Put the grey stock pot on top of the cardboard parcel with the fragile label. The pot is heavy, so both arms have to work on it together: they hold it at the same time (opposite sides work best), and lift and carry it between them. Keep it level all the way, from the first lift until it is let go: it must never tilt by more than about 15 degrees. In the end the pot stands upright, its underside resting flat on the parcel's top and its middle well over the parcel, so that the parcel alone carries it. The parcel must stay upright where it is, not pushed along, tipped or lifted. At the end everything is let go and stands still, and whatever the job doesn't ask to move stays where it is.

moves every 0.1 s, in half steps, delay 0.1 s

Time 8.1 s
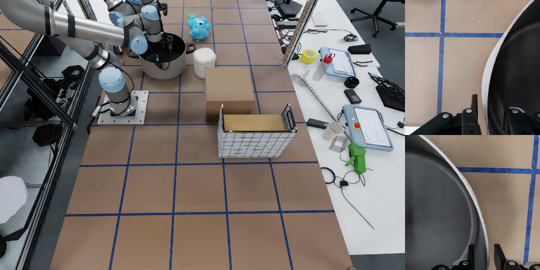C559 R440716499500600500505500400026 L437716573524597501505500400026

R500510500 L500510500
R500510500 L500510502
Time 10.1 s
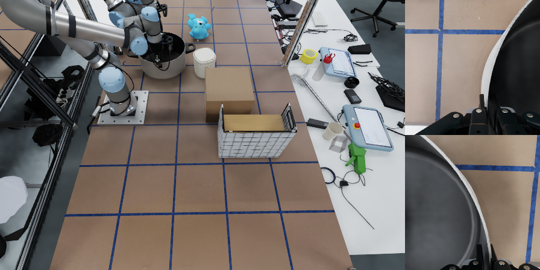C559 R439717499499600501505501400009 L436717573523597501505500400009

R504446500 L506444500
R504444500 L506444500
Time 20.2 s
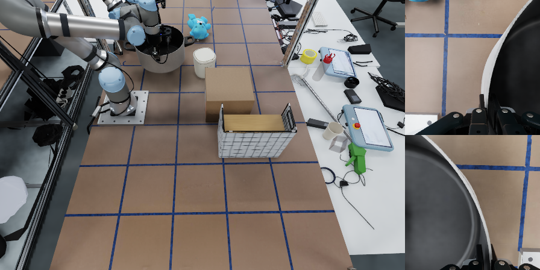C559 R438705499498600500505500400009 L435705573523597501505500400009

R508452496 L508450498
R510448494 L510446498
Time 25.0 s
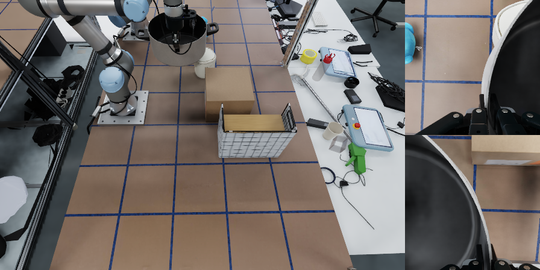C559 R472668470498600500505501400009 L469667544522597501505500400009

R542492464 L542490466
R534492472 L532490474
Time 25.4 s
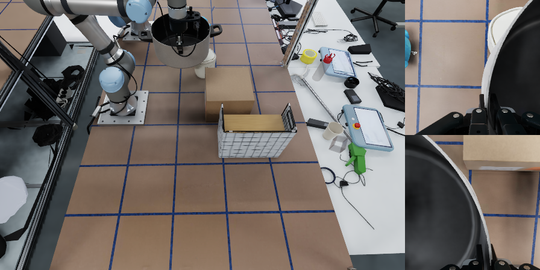C559 R476667467498600501505501400009 L473667540522597501505500400009

R538494468 L536490472
R540494466 L540490470
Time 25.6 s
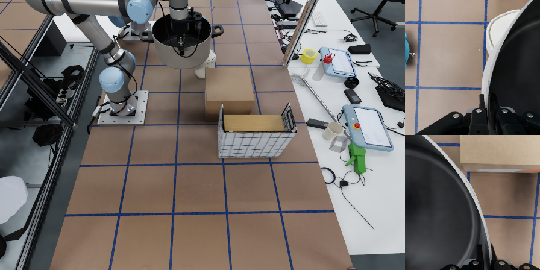C559 R477667465498600501505501400009 L475667538522597501505500400009

R542494464 L540490468
R542494464 L542490468
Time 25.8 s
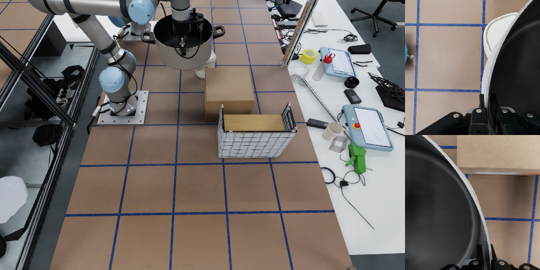C559 R479667463498600501505501400009 L477667537522597501505500400009

R544494464 L542490468
R544494464 L542490468
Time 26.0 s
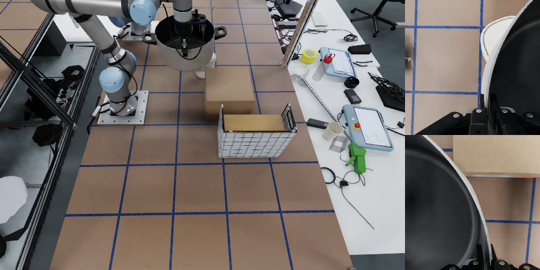C559 R482667462498600501505501400009 L479667535522597501505500400009

R534494472 L534492474
R534494472 L534492474
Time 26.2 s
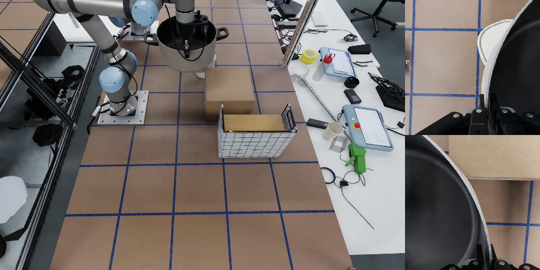C559 R484667460498600501505501400009 L481667533522597501505500400009

R534494470 L534492474
R538492468 L536490472
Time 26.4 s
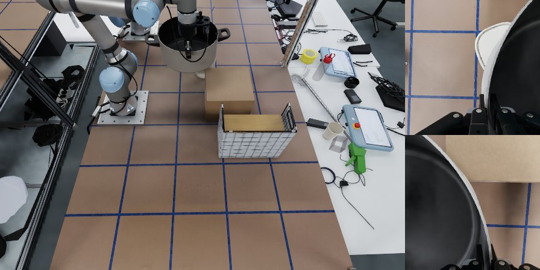C559 R486667458498600501505501400009 L483667531522597501505500400009

R540492466 L538490468
R542492464 L540490468
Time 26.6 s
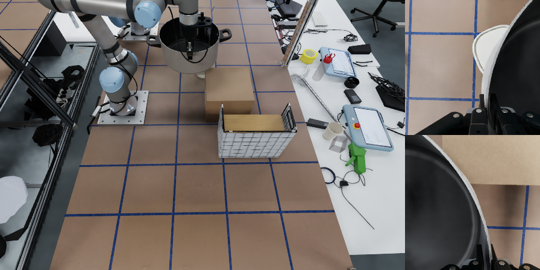C559 R488667457498600501505501400009 L485667530522597501505500400009

R542494464 L540490466
R542494464 L540492466
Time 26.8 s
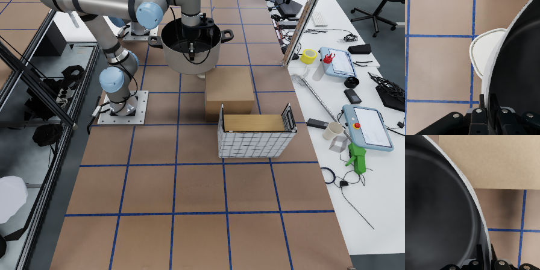C559 R490667455498600501505501400009 L487667528523597501505500400009

R542494464 L540492466
R534494472 L532492474
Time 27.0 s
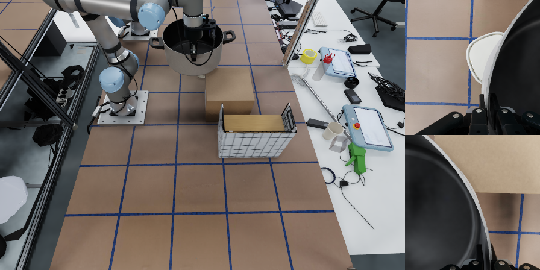C559 R492667453498600501505501400009 L489667526523597501505500400009

R534494472 L532490474
R534494470 L532490474
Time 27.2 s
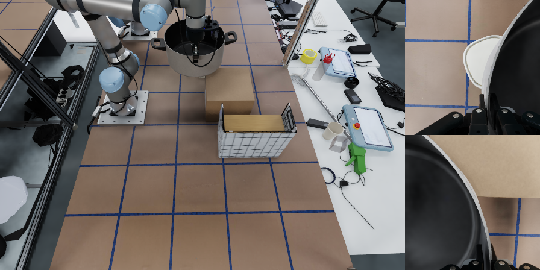C559 R494667451498600501505501400009 L491667524523597501505500400009

R538494468 L536490472
R540494466 L538490470
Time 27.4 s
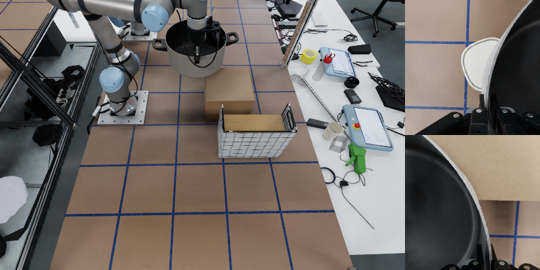C559 R496667449498600501505501400009 L493667523523597501505500400009

R542494464 L540490468
R542494464 L540490468
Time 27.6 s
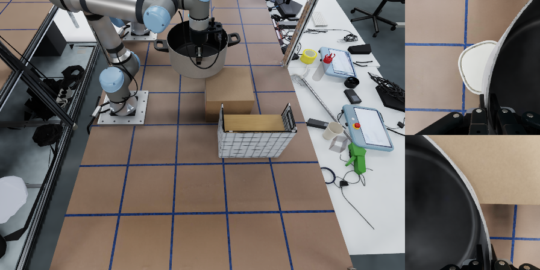C559 R498667448498600501505501400009 L495667521523597501505500400009

R542494464 L540490466
R542492464 L540490466
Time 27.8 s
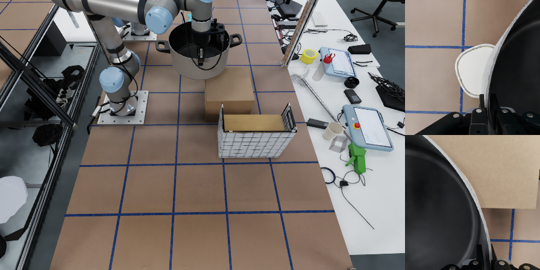C559 R500667446498600501505501400009 L497667519523597501505500400009

R534492470 L532490474
R534492470 L532490474
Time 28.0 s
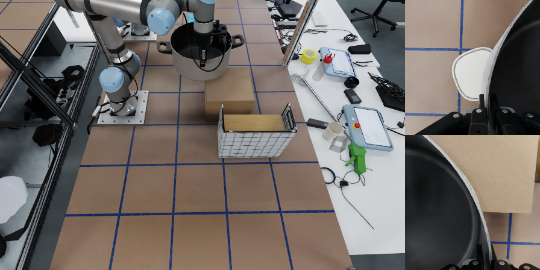C559 R502667444498600501505501400009 L499667517523597501505500400009

R534494470 L532492474
R538494468 L534492472
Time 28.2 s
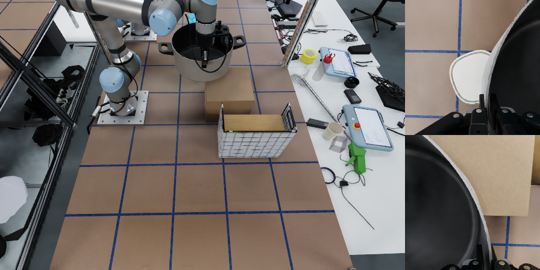C559 R504667442498600501505501400009 L501667516523597501505500400009

R540494466 L538492470
R542494464 L540490468
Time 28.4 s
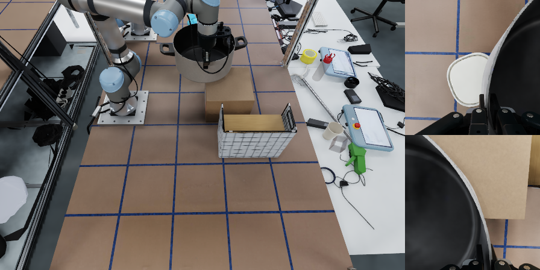C559 R506667441498600501505501400009 L503667514523597501505500400009

R542492464 L540490466
R542492464 L540490466
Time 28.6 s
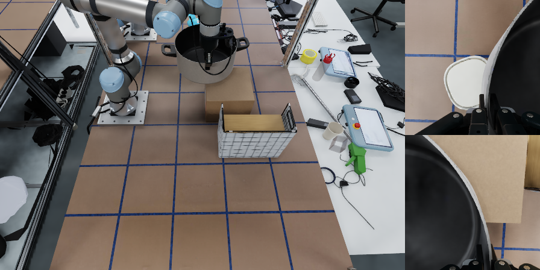C559 R508668439498600501505501400009 L505667512523597501505500400009

R542492464 L540490466
R534494470 L530490474
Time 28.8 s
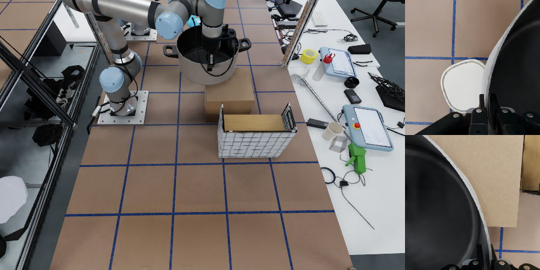C559 R510667437498600501505501400009 L508667510523597501505500400009

R534494470 L530490474
R534494470 L532490474
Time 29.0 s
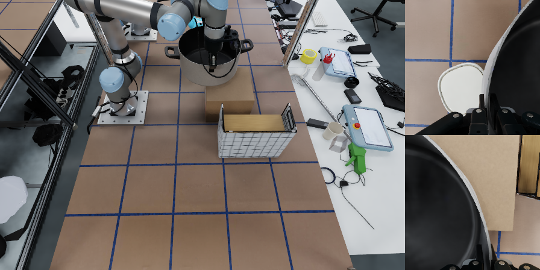C559 R512667435498600501505501400009 L510667508523597501505500400009

R538494468 L534490472
R540492466 L538490468
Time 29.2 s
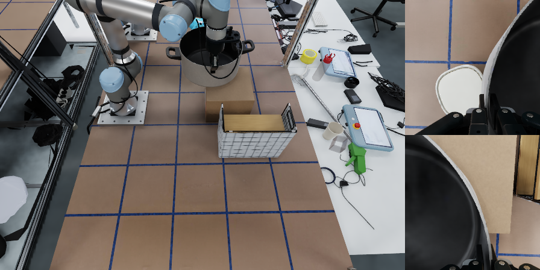C559 R514668434498600501505501400009 L511667507523597501505500400009

R542492464 L538490468
R542492464 L540490466
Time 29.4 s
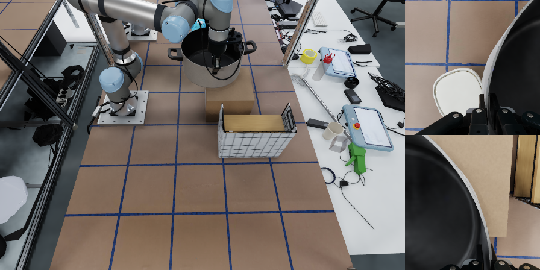C559 R516668432498600501505501400009 L513667505523597501505500400009

R542492462 L540490466
R542494462 L540490466
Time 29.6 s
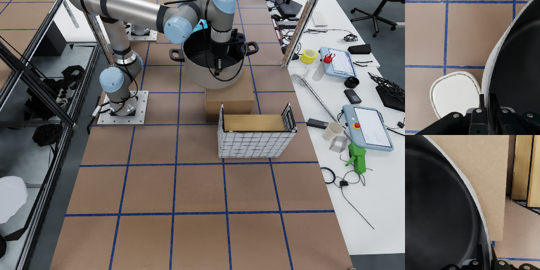C559 R518667430498600501505501400009 L516667503523597501505500400009

R532494470 L530490474
R532494470 L530490474
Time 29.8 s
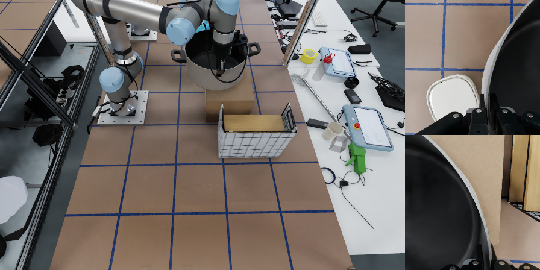C559 R521667428498600501505501400009 L518667501523597501505500400009

R534494470 L530490474
R536494468 L534490472
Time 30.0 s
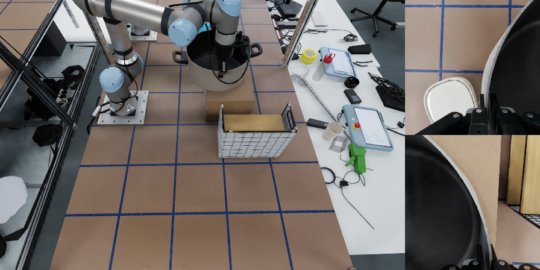C559 R522668427498600501505501400009 L520667500523597501505500400009

R540494466 L536490470
R540494464 L538490468
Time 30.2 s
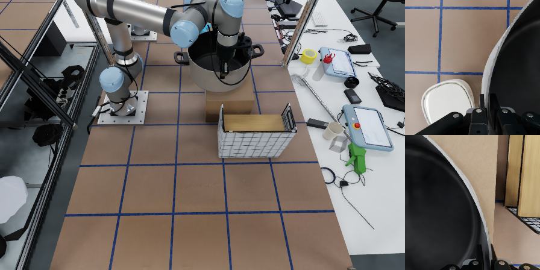C559 R524668425498600501505501400009 L521667498523597501505500400009

R540494464 L538490468
R540494464 L538490468
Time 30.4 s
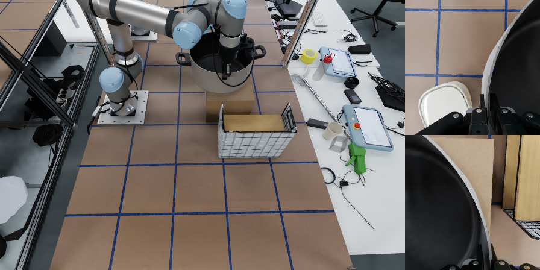C559 R526668423498600501505501400009 L524667496523597501505500400009

R538494466 L536490468
R534492470 L530490474
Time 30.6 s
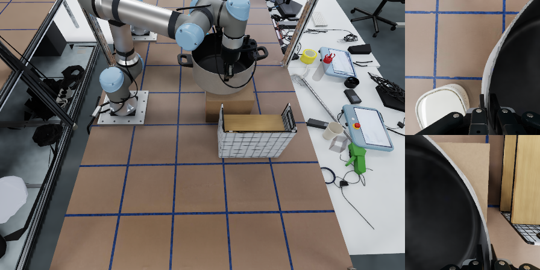C559 R529668421498600501505501400009 L526667494523597501505500400009

R530494472 L528492476
R528498474 L526494478
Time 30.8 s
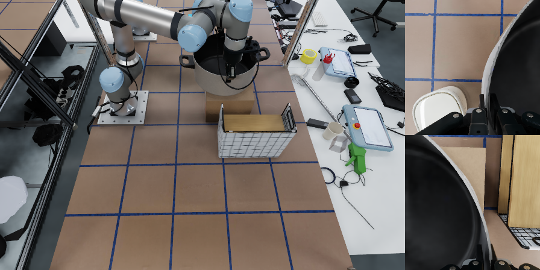C559 R531668420498600501505501400009 L528667493523597501505500400009

R526500476 L524496480
R524500478 L522498480
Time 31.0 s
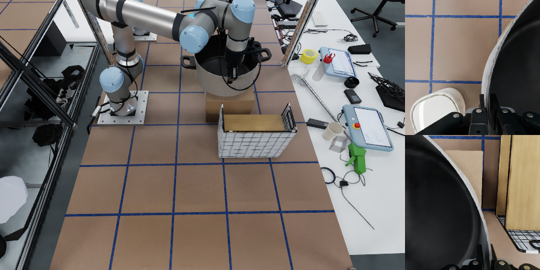C559 R532668418498600501505501400009 L529668491523597501505500400009

R524500478 L520498482
R522500480 L520496484
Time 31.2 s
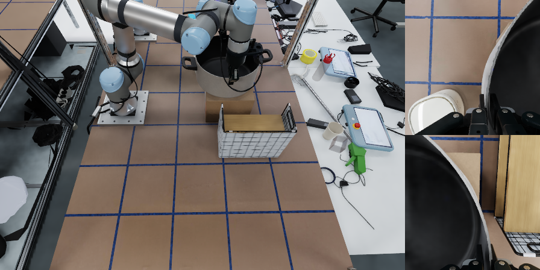C559 R533668417498600501505501400009 L530668490523597501505500400009

R520498482 L518496486
R518498482 L516496486
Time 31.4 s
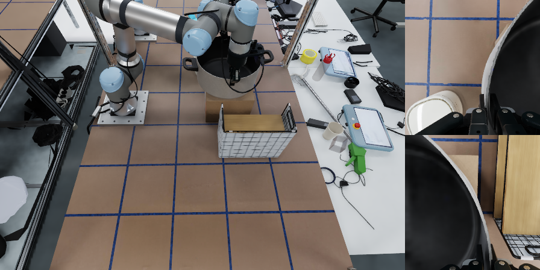C559 R534669416498600501505501400009 L532669489523597501505500400009

R516498484 L514494488
R514496486 L512494490
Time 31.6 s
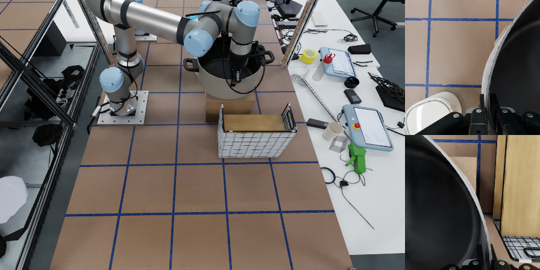C559 R535669415498600501505501400009 L532669488523597501505500400009

R512498490 L508496492
R510500492 L506496494
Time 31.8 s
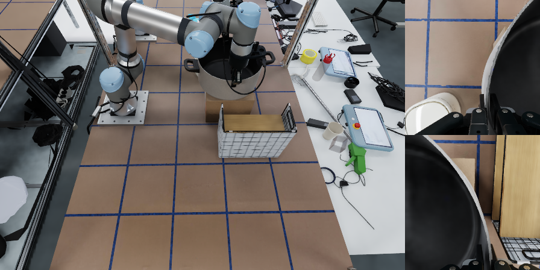C559 R536670415498600501505501400009 L533669488523597501505500400009

R508502492 L506498496
R508502492 L504498496
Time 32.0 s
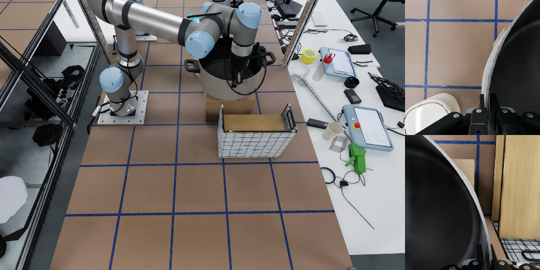C559 R536670415498600501505501400009 L533670488523597501505500400009

R506502494 L504498496
R506502494 L504498498
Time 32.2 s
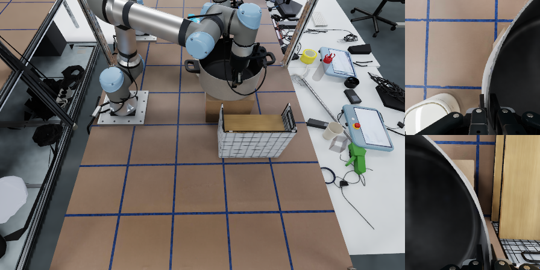C559 R537670414498600501505501400009 L534670487523597501505500400009

R504504494 L504500498
R504504494 L504500498
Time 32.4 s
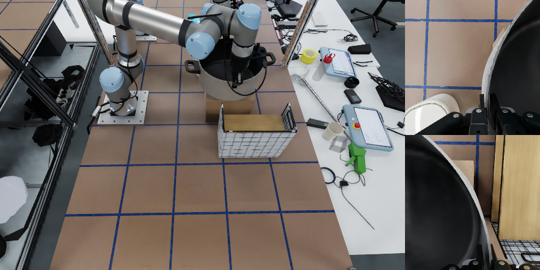C559 R537671414499600501505501400009 L534671487523597501505500400009

R504504494 L504500498
R504504494 L504500498
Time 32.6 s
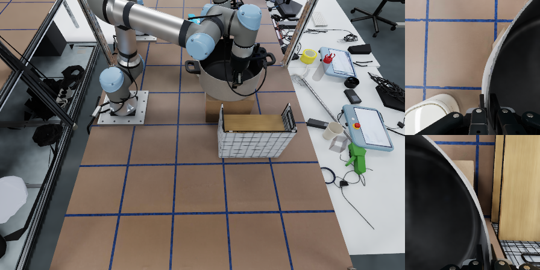C559 R537671414499600501505501400009 L534671487523597501505500400009

R504504494 L504500498
R504504494
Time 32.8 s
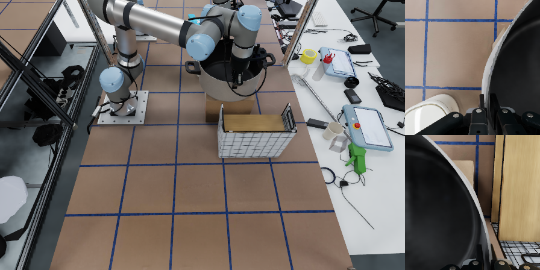C559 R537671414499600501505501400009 L534672487523597501505500400009

R504504494 L504500498
R504506494 L502500498
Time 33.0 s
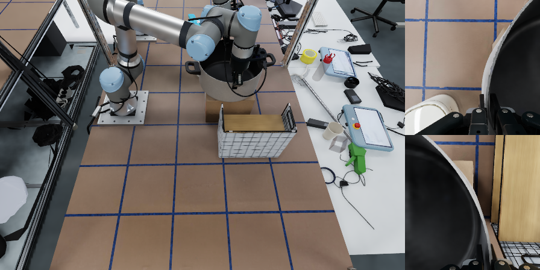C559 R537672414499600501505501400009 L534672487523597501505500400009

R504504494 L502500498
R504504496
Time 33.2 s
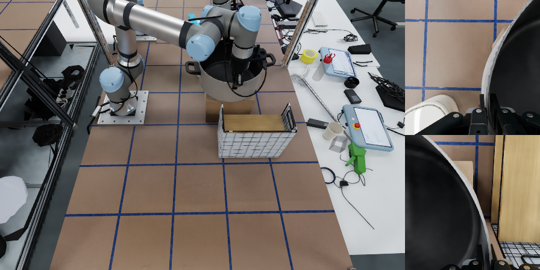C559 R537672414499600500505501400009 L534672487523597501505500400009

R502504496
R502504496
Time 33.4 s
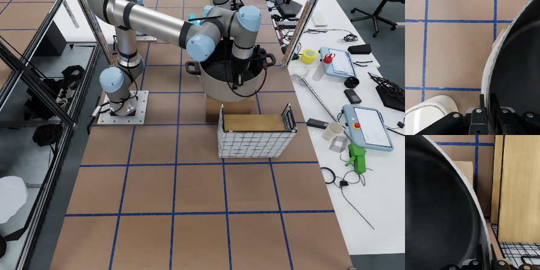C559 R537672414499600500505500400009 L534672487523597501505500400009

R502502496
R502502496
R502502496
R502502496
R502502496
R502502496
R502502496
R502502496
R502502496
R502502496
R502502496498500500521 L500500500500500498520
R502502496498500500521 L500500500500500498520
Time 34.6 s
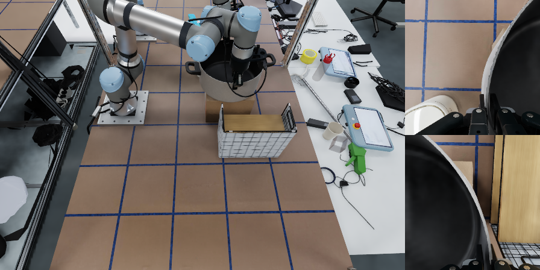C559 R537672414499600500505500400009 L534672487523597501505500400009

R502502496498500500521 L500500500500500498520
R502502496498500500521 L500500500502500500520
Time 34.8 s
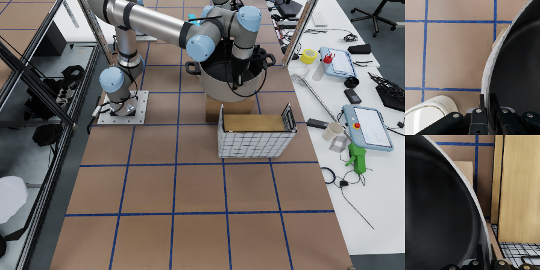C559 R537672414499600500505500400010 L534672487524597501505500400014

R502502498500500500519 L500498500502500500511
hold
